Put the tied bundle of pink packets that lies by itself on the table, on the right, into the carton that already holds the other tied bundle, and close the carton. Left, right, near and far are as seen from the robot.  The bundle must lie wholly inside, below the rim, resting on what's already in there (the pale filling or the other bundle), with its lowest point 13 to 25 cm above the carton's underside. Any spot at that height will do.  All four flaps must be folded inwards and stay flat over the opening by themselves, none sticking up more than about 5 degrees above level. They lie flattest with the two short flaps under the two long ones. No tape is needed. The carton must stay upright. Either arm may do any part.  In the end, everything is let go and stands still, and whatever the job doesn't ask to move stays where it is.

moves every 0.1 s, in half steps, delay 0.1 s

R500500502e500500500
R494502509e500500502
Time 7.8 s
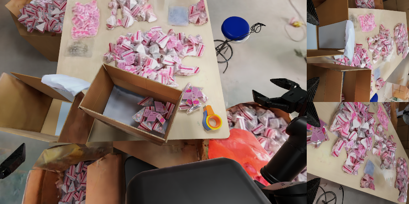C573 R607656320460558571587500549095e589650212 L392627262520559578597501475095e417637169

R488506520502500502500e501500504
R481508531503500505500e501500506
R478510538505502505500e500500508
R473514543505502505500e500500508
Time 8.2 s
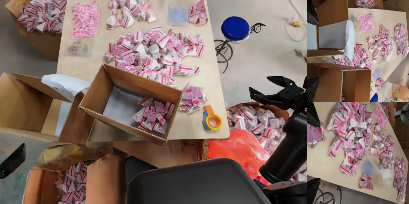C573 R604658326460555573588500548095e589650213 L392627262520559578597501475095e417637169

R466520548503502507500e502500513
R459522553503502507500e501500515
R452524556503502507500e501500515
R448530555500504508500e501500515
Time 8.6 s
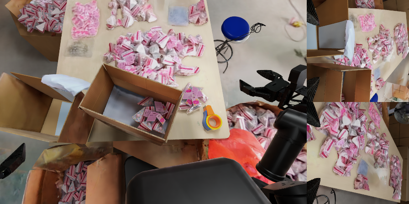C573 R596662336459551576589503546095e589650216 L392627262520559578597501475095e417637169

R442538554498504508500e501500516
R439544551496506507500e501500516
R436548544494506509500e501498516
R433554537492506509500e503498517
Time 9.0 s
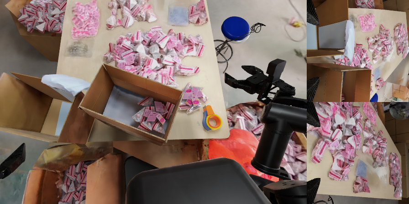C573 R584671347460550577591510541095e589650219 L392627262520559578597501475095e417637169

R432562531491508506500e503498517
R432568523487508503500e501498516
R432574513484508501500e500498518
R434578505482508500500e500498518
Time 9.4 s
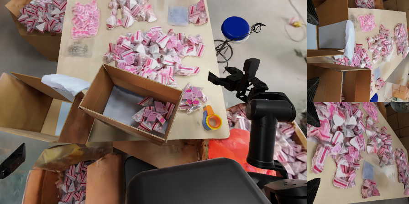C573 R571685352465555575593516532095e589650222 L392627262520559578597501475095e417637169

R436580493482508498500e501498516
R444582483480508496500e501498515
R448584473479506494500e501498515
R456584467477506491500e503498515
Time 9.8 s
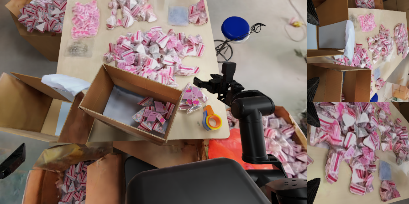C573 R559702349471567569596518523095e589650225 L392627262520559578597501475095e417637169

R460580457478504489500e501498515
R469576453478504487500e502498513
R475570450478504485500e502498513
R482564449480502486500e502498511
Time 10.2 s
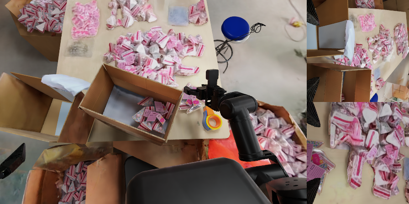C573 R553718340481579558598512516095e589649228 L392627262520559578597501475095e417637169

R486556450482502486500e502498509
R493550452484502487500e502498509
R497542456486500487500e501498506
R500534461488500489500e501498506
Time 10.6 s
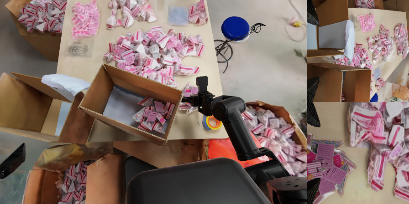C573 R551729330490587548599504513095e589649229 L392627262520559578597501475095e417637169

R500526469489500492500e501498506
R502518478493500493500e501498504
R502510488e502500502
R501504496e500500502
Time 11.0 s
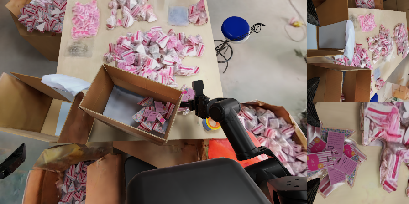C573 R551732325494590544599501513095e589649230 L392627262520559578597501475095e417637169

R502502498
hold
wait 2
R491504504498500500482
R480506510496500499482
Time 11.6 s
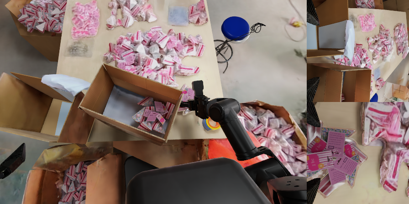C573 R551733325494590543599500513093e589649231 L392627262520559578597501475095e417637169

R470502516496498501485
R469500520498498502492
R471502521
R470502518498500502500
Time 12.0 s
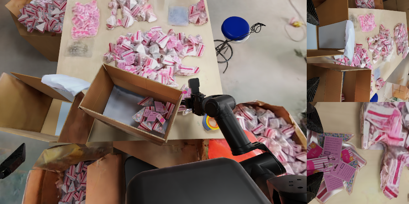C573 R546734328494591541599500514077e585649235 L392627262520559578597501475095e417637169

R470502516e491492535
R481498514e501492527
R496512507
R499522504
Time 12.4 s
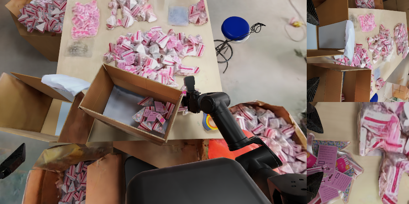C573 R542736330493591540599501514077e583648239 L392627262520559578597501475095e417637169

R494528499
R492528500
R492526500
R492524500e501494516
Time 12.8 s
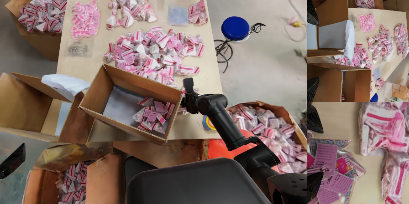C573 R541742330494591540599501514077e582648240 L392627262520559578597501475095e417637169

R492520500e503494517
R504520501
R502518502
R500516502
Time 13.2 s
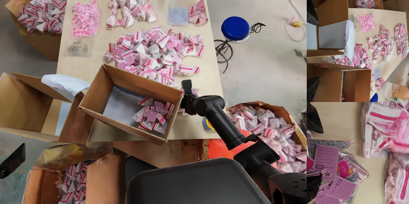C573 R541746330494591540599501514077e582647242 L392627262520559578597501475095e417637169

R496514501
R498512502
R498512502
R498510502e501494515
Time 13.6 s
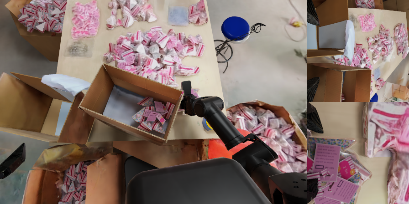C573 R541749330494591540599501514077e581647243 L392627262520559578597501475095e417637169

R496510501e503494515
R505508503
R504506503
R500508502
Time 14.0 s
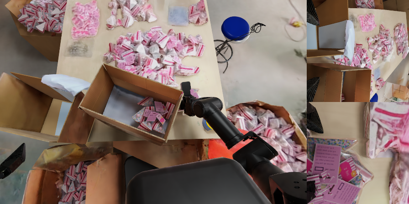C573 R540751329493591540599501514077e581647244 L392627262520559578597501475095e417637169

R500508502
R496508501
R497508504
R496508501
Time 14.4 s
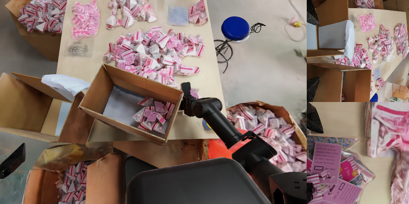C573 R541753329493591540599501514077e581647245 L392627262520559578597501475095e417637169

R497506504
R496506501e501494515
R497506504e503492515
R505504503
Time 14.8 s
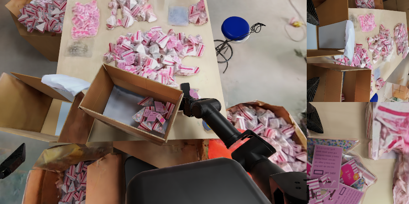C573 R540755329493591540599502514077e580646246 L392627262520559578597501475095e417637169

R503500505
hold
hold
hold
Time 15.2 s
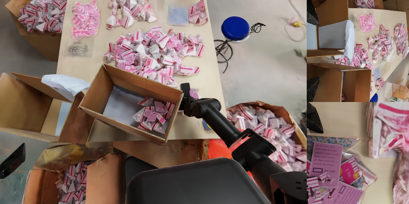C573 R540755330493591540599501514077e581646247 L392627262520559578597501475095e417637169

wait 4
R500500500498500500460
R500500500498500500460
R500498500500500500460
R498500500500500500460
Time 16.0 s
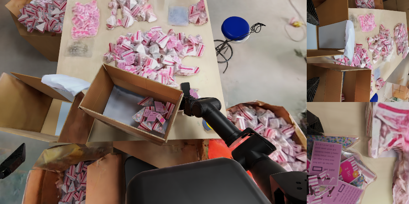C573 R540755330494591540599501514050e580646247 L392627262520559578597501475095e417637169

R498502498500500500460
R500502498500500500460
R500500498500500502460
R499502496
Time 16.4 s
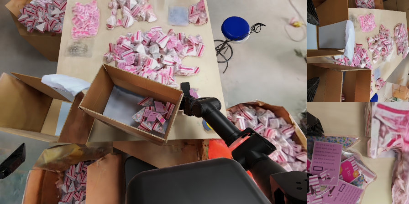C573 R540754330493591540599501514049e581646247 L392627262520559578597501475095e417637169

R499502496
R499502496
R499502496
R499502496
R499502496
R499502496
R499502496
R504456501
R507410506
R512390523504498499490
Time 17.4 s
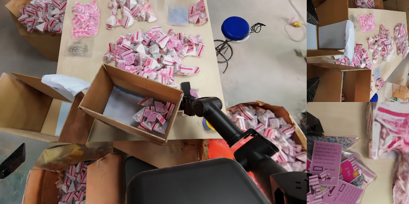C573 R540746329493592538599502514049e584645246 L392627262520559578597501475095e417637169

R510394520502496498490
R504406511500480500490
R502412513502466500490
R505414515504464499490
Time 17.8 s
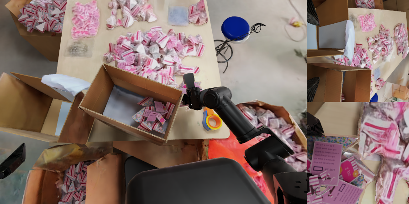C573 R541728330487592536596502528049e593641248 L392627262520559578597501475095e417637169

R501414515502462498490
R500416512502462498490
R499414516504464499490
R500416512502462498490
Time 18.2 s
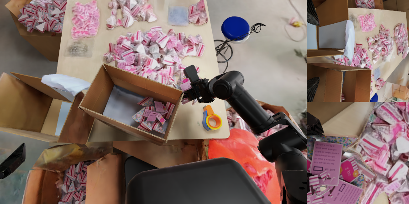C573 R539712330477592531585503553048e601632256 L392627262520559578597501475095e417637169

R501418515502462498490
R503414517505462497490
R501414515503462496490
R499414514502462498490e530412545
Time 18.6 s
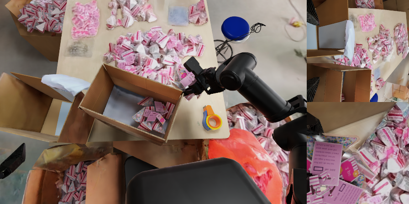C573 R538697330470593521566505575048e608619264 L392627262520559578597501475095e417637169

R501414516504462499490e529408539
R507414518505464497490
R503414515505464497490
R497414514504462499490
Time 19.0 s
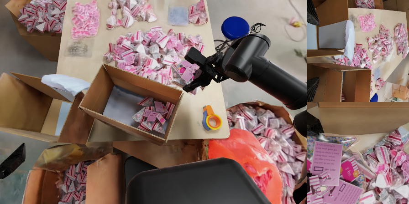C573 R537681331465593512543505590048e612603270 L392627262520559578597501475095e417637169

R498416512502462498490
R500416512504462499490
R498416512504462499490
R500416510502464498490
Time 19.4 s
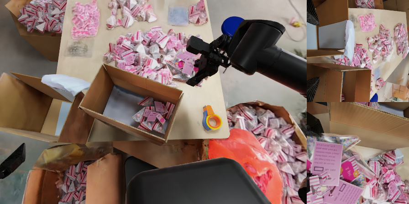C573 R536665331463593500515506599048e613591274 L392627262520559578597501475095e417637169

R498416510502464498490
R498418512504464499490
R496420511502464500490
R496420509502464500490
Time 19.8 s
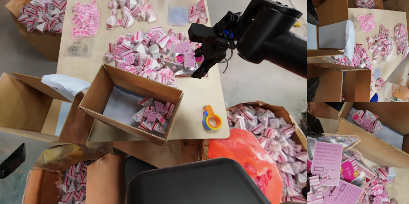C573 R535649331465593489487506599048e612582276 L392627262520559578597501475095e417637169

R496420509502464500490
R496450509502480500490
R496482509
hold
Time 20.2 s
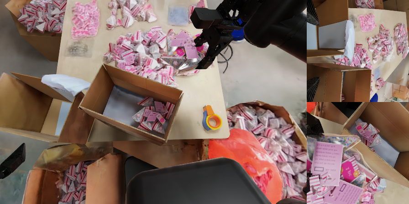C573 R535639332466593484472506596048e610578278 L392627262520559578597501475095e417637169

hold
R486500499e493500507
R452504494502496498490e472502519
R405508485502490498490e444504536
R363512470504484499490e417506546
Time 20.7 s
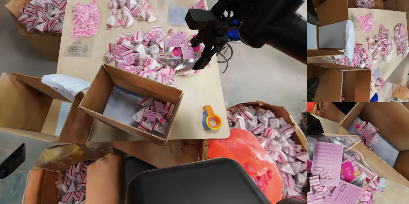C573 R526640331468593485470505595048e604578281 L392627262520559578597501475095e417637169

R339516451504482499490e398508551
R324518432505480497490e380510547
R322518413505478497490e370512539
R330514400506478499490e370512527
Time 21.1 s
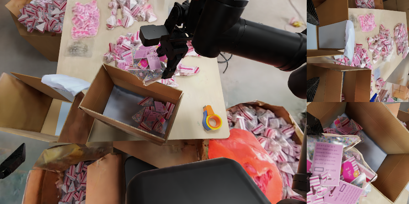C573 R493644320472595485460503592048e583580289 L392627262520559578597501475095e417637169

R350512396506480499490e379510514
R377508402504482499490e391508504
R408506418504486499490e416506499
R445502450504492501490e449504498
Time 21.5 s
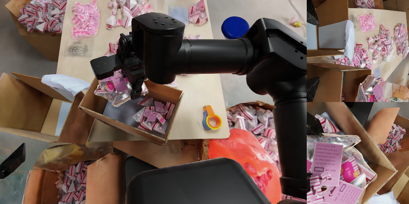C573 R469646301475596486450500587048e564581292 L392627262520559578597501475095e417637169

R476498477e480502498
R493498494
hold
hold
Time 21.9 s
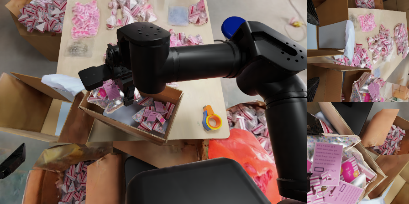C573 R466646298475596486449499586048e559582292 L392627262520559578597501475095e417637169

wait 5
R500510500 L506504509500504502460
R498522502 L512508521498508502460
R498528500 L515508526498510502460
R500530498 L513508525498512502460e481482492
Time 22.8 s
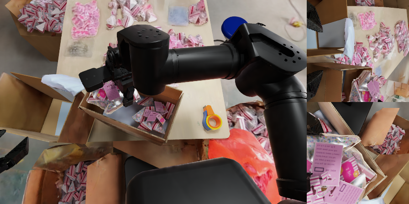C573 R465649298474596486449499586048e559583291 L394628265523561576596501471059e416636170

R500528500 L513508525500512502460e480478490
R500528500 L508512520497508504460
R500528500 L512512521497508504463
R500526500 L514510521497510504477
